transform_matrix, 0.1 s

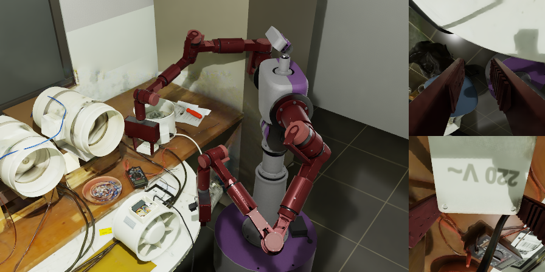R 612 -61 63, 0 0 -100, -87 49 0, 80. L 382 392 31, 2 -1 -100, -2 -100 1, 26. Camera 503 1560 1235, -9 -82 -56, -99 11 0
right matrix: -0.491 -0.871 0.001 0.612 -0.871 0.491 -0.003 -0.061 0.003 -0.003 -1.000 0.063; gripper: 0.080
left matrix: 1.000 -0.021 0.015 0.382 -0.020 -1.000 -0.012 0.392 0.016 0.012 -1.000 0.031; gripper: 0.026

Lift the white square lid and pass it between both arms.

right matrix: -0.493 -0.870 -0.005 0.612 -0.870 0.493 -0.009 -0.061 0.010 -0.001 -1.000 0.076; gripper: 0.039
left matrix: 1.000 -0.021 0.015 0.382 -0.021 -1.000 -0.011 0.392 0.015 0.011 -1.000 0.031
